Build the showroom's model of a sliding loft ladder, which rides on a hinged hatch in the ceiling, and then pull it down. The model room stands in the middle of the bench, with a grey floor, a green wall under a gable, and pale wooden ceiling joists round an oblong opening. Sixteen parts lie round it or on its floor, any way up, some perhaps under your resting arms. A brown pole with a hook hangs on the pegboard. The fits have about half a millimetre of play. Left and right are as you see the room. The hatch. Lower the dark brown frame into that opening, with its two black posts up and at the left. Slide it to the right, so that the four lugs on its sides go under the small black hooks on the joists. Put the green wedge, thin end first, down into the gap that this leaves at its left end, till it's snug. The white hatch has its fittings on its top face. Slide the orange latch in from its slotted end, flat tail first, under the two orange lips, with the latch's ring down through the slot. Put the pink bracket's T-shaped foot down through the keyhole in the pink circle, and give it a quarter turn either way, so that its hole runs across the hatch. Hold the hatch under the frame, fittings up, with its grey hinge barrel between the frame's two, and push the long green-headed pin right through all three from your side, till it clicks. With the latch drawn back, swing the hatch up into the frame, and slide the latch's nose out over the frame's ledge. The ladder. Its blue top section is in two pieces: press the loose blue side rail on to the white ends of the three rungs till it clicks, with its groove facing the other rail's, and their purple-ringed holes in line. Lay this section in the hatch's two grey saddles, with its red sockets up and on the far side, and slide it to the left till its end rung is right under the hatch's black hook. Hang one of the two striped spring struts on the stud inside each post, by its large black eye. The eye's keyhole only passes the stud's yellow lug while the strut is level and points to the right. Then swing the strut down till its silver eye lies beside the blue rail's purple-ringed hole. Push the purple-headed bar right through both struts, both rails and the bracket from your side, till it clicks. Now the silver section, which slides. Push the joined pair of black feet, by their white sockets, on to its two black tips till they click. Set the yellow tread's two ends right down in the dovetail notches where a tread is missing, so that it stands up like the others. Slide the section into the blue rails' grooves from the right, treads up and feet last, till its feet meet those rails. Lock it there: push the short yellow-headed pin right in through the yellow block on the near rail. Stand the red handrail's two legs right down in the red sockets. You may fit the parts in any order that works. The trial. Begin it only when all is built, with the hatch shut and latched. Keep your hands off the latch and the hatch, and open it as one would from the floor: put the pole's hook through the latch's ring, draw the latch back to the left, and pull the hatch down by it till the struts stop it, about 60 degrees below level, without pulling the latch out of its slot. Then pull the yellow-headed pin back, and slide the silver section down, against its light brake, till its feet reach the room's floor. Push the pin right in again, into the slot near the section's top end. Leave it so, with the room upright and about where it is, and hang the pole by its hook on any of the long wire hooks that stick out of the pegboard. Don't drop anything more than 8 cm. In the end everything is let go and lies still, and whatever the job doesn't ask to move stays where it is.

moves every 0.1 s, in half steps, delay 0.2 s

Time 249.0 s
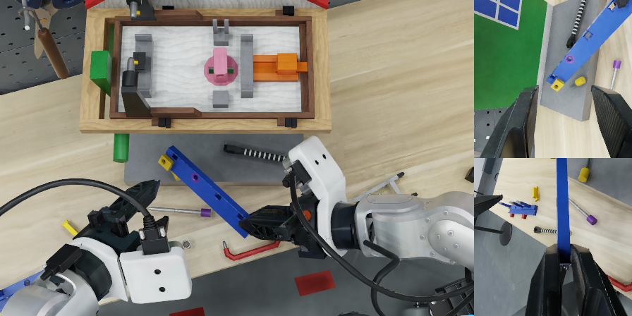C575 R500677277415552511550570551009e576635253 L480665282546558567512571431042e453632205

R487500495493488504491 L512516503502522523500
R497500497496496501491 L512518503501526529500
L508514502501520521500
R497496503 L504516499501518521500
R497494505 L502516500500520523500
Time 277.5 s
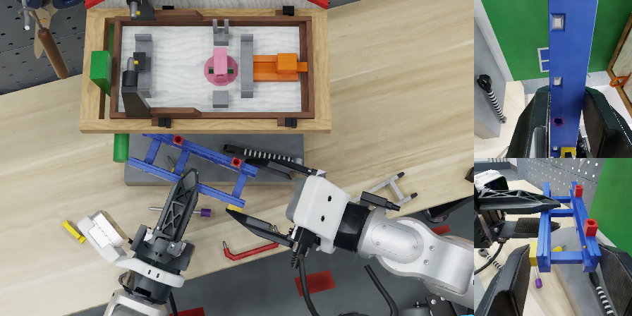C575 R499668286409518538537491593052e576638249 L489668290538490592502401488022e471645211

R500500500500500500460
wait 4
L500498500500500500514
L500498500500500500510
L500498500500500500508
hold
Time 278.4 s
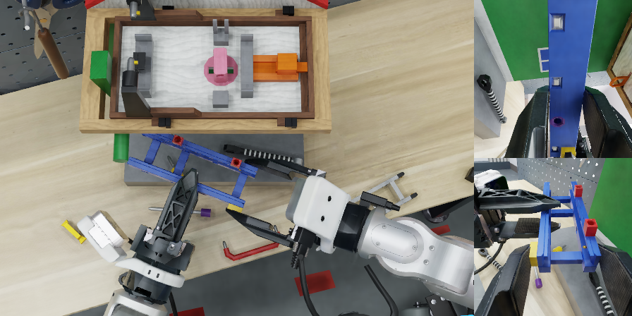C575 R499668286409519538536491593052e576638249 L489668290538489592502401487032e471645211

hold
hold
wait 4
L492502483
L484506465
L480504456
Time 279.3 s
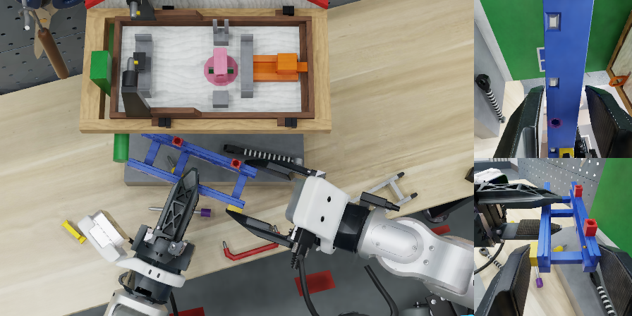C575 R499668286409519538536491593052e576638249 L489668290538490592502401488032e470644209

L480500456
L478504464498502514500
L473510468493504529500
L472516472490504539500
L472518472490504541500
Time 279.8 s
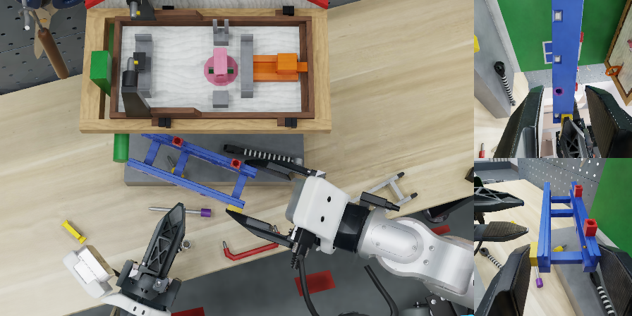C575 R499668286409519538536491593052e576638249 L484670281539493592506401490032e468642203

L470516472491504543500
L468514473491504545500
R521488483503488495490 L467510475492504541506
R542476463507478489490 L469508478493504537506
R544474456505476487490 L473506483495502530500
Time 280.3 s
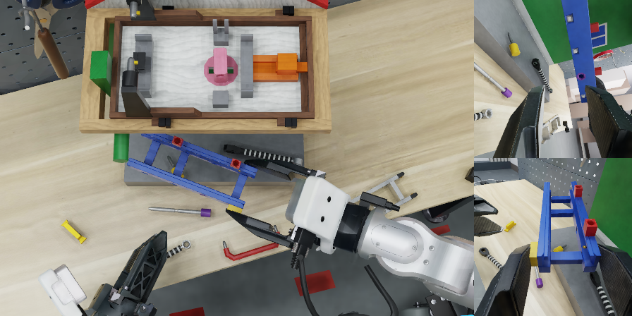C575 R500668286409519536535489593052e578636249 L478674273541515590539408498034e463637197

R522456460500478494490 L475504485495502528500
R507436471494478499490 L473504485495502530500
R506422477490480499490 L471504482494502532500
R501444488492488500490 L478502490497502522500
R504444491493492504490 L478500490497502520505
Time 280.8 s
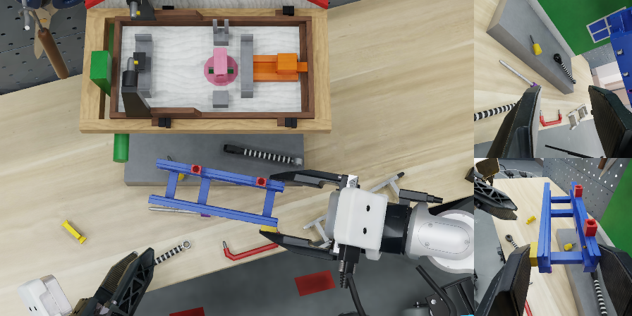C575 R507657279405524520517486598052e588626251 L473675269540529587557418501037e460633193

R511438497494494507490 L474502487496502524505
R517420498496492509490 L471500484495502530500
R511440499496494507490 L478500490497500522500
R520442503500496506490 L475498492498502522500
R532436506506498508490 L472498489497502526500
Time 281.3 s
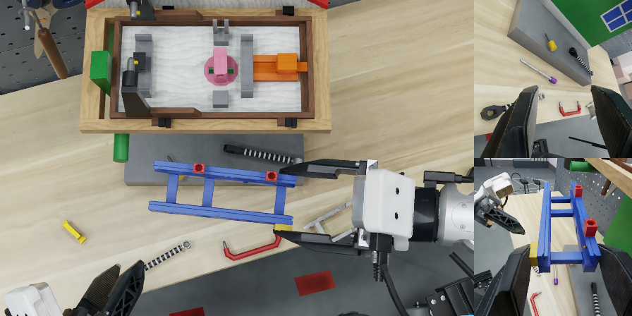C575 R509643277403521513511490599052e593616252 L470676266537538585569428502041e458629191

R541426508508498508490 L469498484496504530500
R526444504506498510490 L478496490498502522500
R524454529506500508490 L475494492498502522500
R530462553507502504490 L471494491497502526500
R539464572511504499490 L468494488496504532500
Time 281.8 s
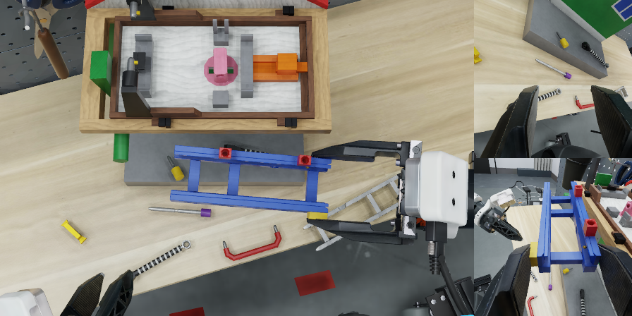C575 R515631277402516510508486599051e596606252 L466675264533545583579439502041e456625189

R519472581502502499490 L468490488497504534500
R499482586494500499490 L468486490497506534500
R491494582488502497490 L471486493498506531500
R486504571484502492490 L469484492499506535500e497478489
R483506560482502489490 L469482492499506535500e497478487
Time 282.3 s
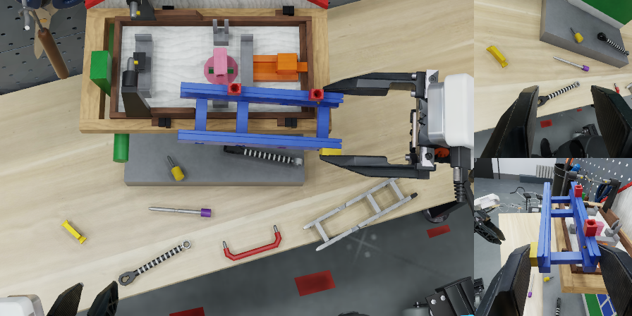C575 R516625291401514508505484599051e594606256 L462674261526553580590456500041e454621187

R484504547486502490490 L473482493500506531500
R488504538488502491490 L474482496500506531500
R488500532489502493490 L474480496500506533500
R486496530491502494490 L476478498500508531500
R494496523493502496490 L481484501503504521500
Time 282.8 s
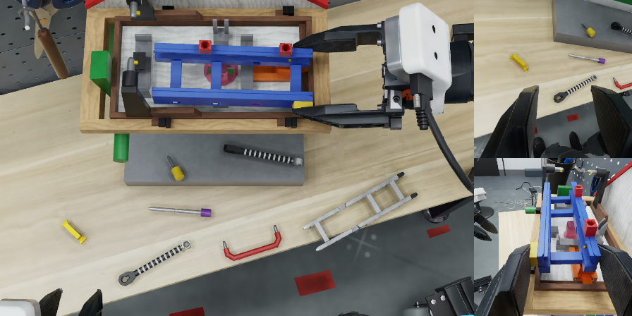C575 R510626300402521503501494600051e587610264 L457671259517560578597478495041e453616185

R497494520495502497490 L483486502502504517500
R497492520495502497490 L483486502501504519500
R493490521 L484484500501504521500
R493490521495502497490 L484484500503504521500
R493490519495502497490 L484484500501506521500
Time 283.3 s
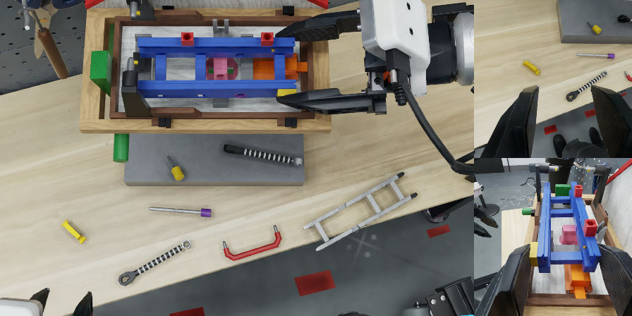C575 R507626302403524500499498600051e584610268 L456668259513561578599491491041e452613185

R497490518 L485488500502504515500
R502492515 L487492501501502511500
R505492514 L487496501500500506500
R503488511 L490496499
R503488511 L490498499
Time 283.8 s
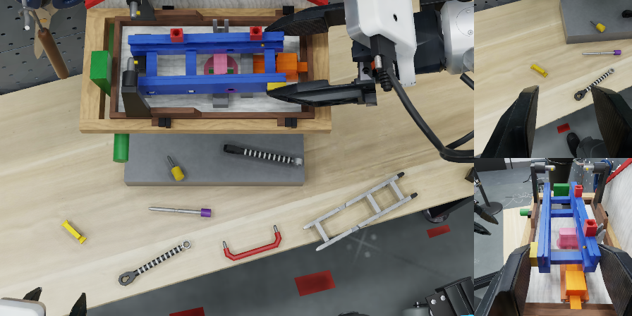C575 R505626303404526499499500600051e581610269 L455666259511562578599498488041e451611184

R504490509 L490498499
R502490509 L492500500
R501494504 L494500500
R501496502 L494502499
hold
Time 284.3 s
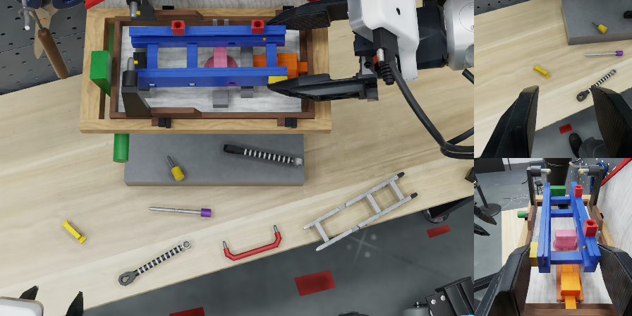C575 R506625304403526500500500600051e581610270 L454666259510561578599500488041e451610184

hold
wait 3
R500504502
R500506502498502500490
R500506502
R500506500
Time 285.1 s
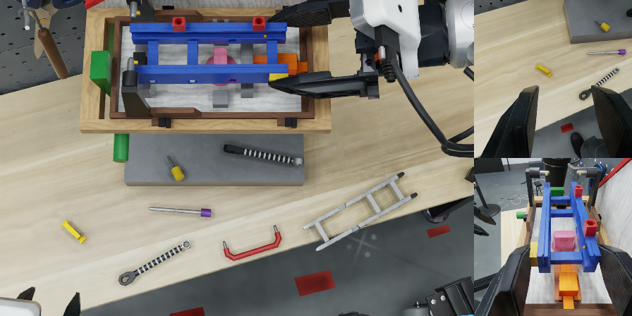C575 R506625304403526500500500600051e581609270 L453666259509562578599500488041e451610184

R500504498
R500504498
R500504498
R500504498
R500504498
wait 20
R498506501
R498510501500500498490
R500514502
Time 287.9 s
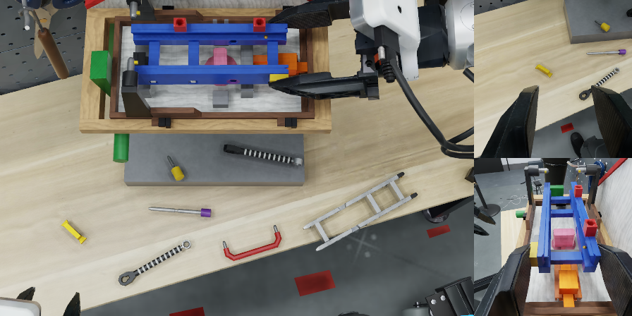C575 R506625304403526500500501600051e581610269 L453666259509562578599500488041e451610184

R501518502
R501518504
R501518504
R503518503
R503516503
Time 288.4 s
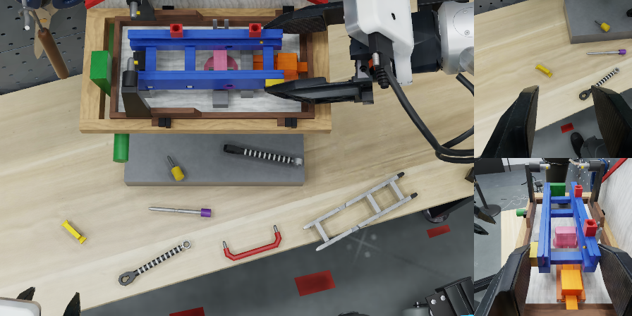C575 R505627304403524500500501600051e581611270 L453666259509562578599500488041e451610184

R505514503497502495490
R506514501497502495490
R504514501498502493490
R506514501498502493490
R506514501497502495490
R504512501
R504510501
R504510501
R504510501
R502508500
R502508500
R502506500
R502506500
R502506500
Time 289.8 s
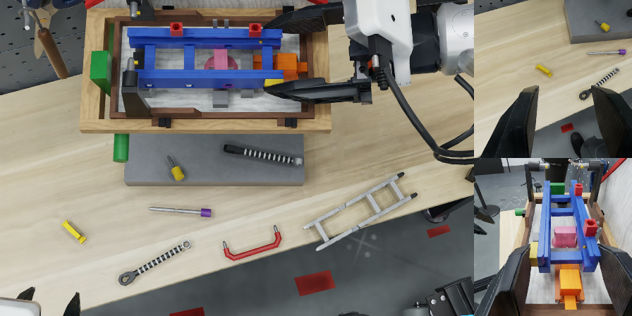C575 R505628304403525500500500600051e581611269 L453666259509562578599500488041e451610184

R502506500
R502504500
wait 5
R500502500500500498514
hold
R498494500501498502496
R491478502506498508488
R492478500504498507493
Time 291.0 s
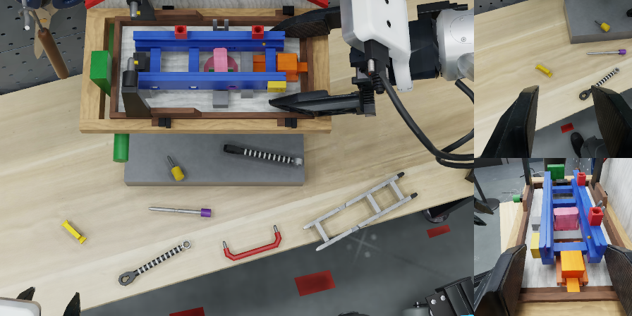C575 R507632305405530501502503600058e581612269 L453666259509562578599500488041e451610184

R492478498504498507500
R492480498504498507500
R492480498504498507500
R494482499505498505500
R496488499
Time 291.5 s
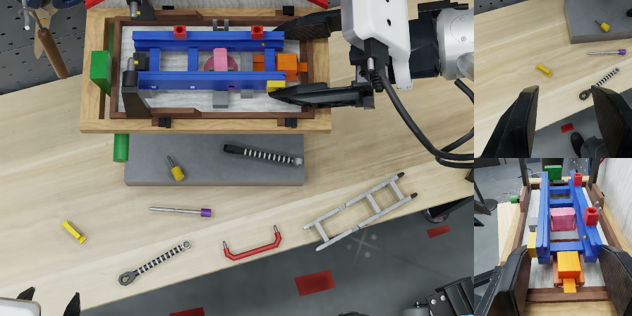C575 R506631305404529502503502600052e581612269 L453666259509562578599500488041e451610184

R498494501
R500496502
hold
hold
hold
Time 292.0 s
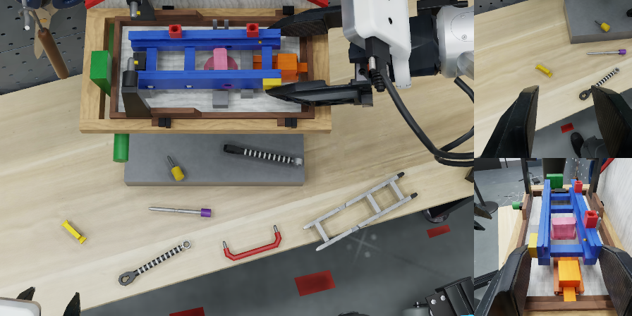C575 R506629304404527501502501600052e581612269 L453666259509562578599500488041e451610184

R500504500
R500508500
R500510500
R502514500
R502516500
R504514501
R504514501
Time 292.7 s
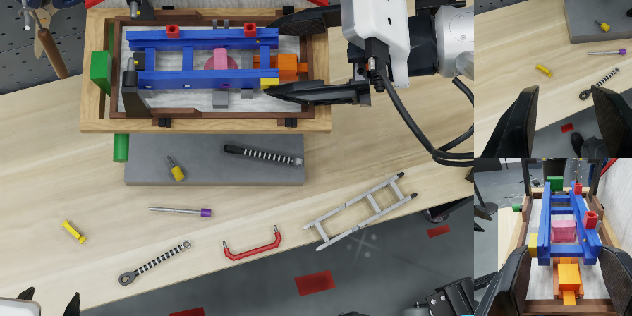C575 R505629305403526501501500600052e581612269 L453666259509562578599500488041e451610184

R504514499
R504514499
R504514499
R502510499
R502506500
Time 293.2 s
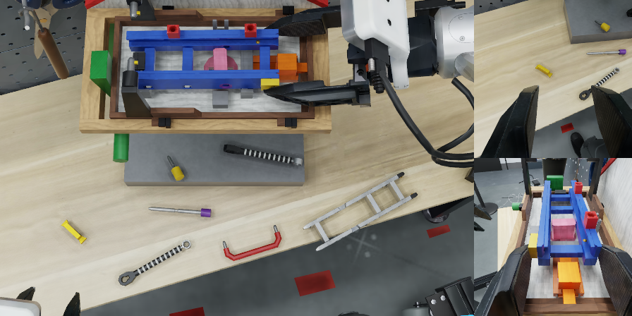C575 R505630305403526501501500600052e581612269 L453666259509562578599500488041e451610184

R502506500
R502504500
R502504500
hold
R496504499500500502500
R492502500
R487502501503500505500
R487502501505498505500
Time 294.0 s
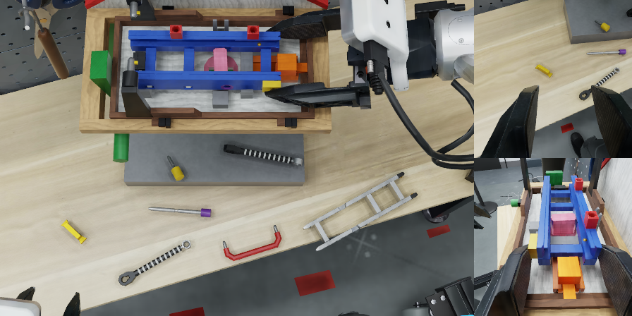C575 R505631305403526502502500600052e580613269 L453666259509562578599500488041e451610184

R490500499
hold
hold
hold
hold
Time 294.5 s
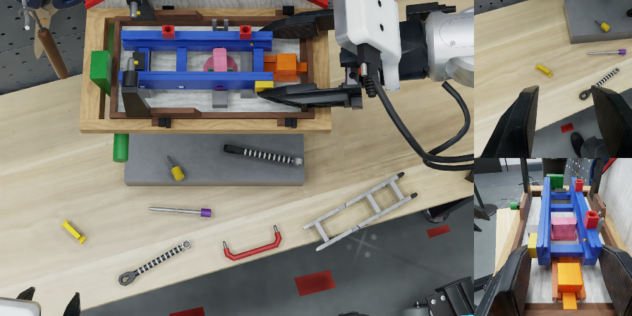C575 R504631305403524501501498600052e579614270 L453666259509562578599500488041e451610184

hold
R499500498500500502512
R499500498500500502511
R500496500500500502507
hold
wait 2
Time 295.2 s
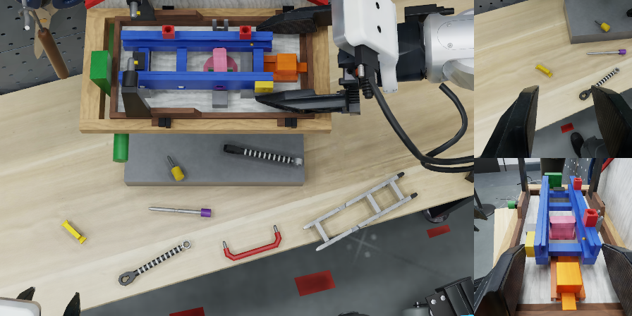C575 R504632305403524502502498600062e579614269 L453666259509562578599500488041e451610184

hold
hold
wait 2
R525494500 L497520522508514500500
R548488500 L491538543514528502500
R539490502 L492538531510522501500
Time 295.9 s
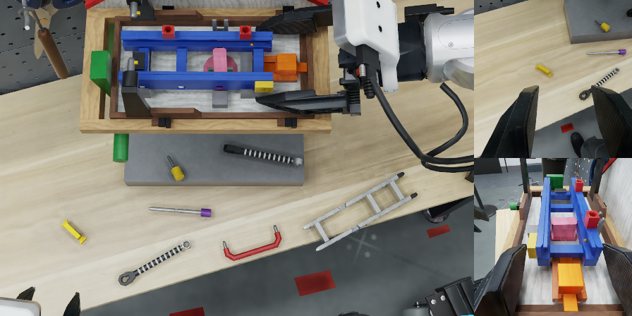C575 R504631305403524501501499600062e580614269 L453666259510561578599500487041e451611185

R538484504 L503550511500526502500
R548480504 L513552514499534504500
R566494498499514498500 L514552518499538506493
R570506491494524492500 L517552504495536505493
R559508486492524492500 L517544496493530504495
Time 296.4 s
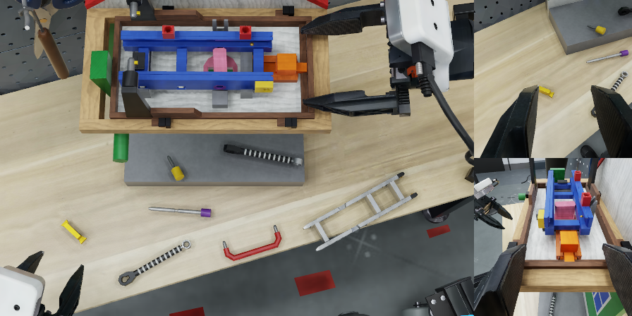C575 R517630304403526502502501600063e587609264 L453675269528555578593505463039e450622194

R548512483494530492495 L521542497493534504500
R546522483494536490495 L524544496492538506500
R542532480495542486492 L525546490490542508500
R535534484499542487494 L525546484486544507500
R537544485499544487492 L522544477484544506500
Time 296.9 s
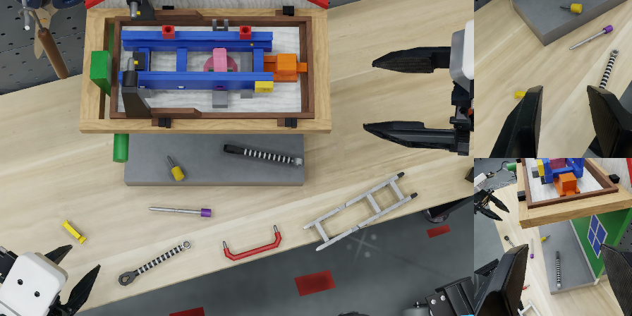C575 R531638298410538522526508596057e595601254 L458683269546560566579506439035e450628203

R543552486499544487494 L519542474483542508500
R529536491500530492500 L512528478488528505500
R534538490500526492500 L512522478488524505500
R543550484497528487500 L512520478487526503500
R548556481495528486500 L511518482489526503500
